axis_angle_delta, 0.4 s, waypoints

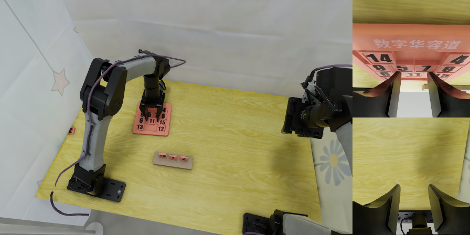R 270 -284 202, 44 0 -90, 0 -100 0, 45. L 313 195 17, -26 -3 -96, 15 -99 -1, 41. Camera -86 -3 781, 48 11 -87, 23 -97 0

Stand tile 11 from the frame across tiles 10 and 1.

right position: -0.6 0.0 0.9; rotation: 0.47 -0.74 0.48 2.1; gripper: 4.6
left position: 0.0 0.0 0.0; rotation: 0.45 -0.85 -0.27 0.1; gripper: 4.0
